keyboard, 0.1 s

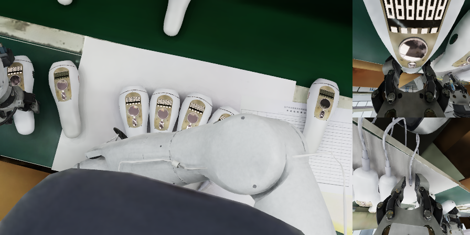R -141 959 39, -4 99 11, -94 0 -34, 23. L -372 934 168, 3 99 -12, 98 0 21, 54. Camera 974, 0 99 16, 100 0 0

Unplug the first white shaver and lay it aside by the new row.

R> f1 L> f2 x14
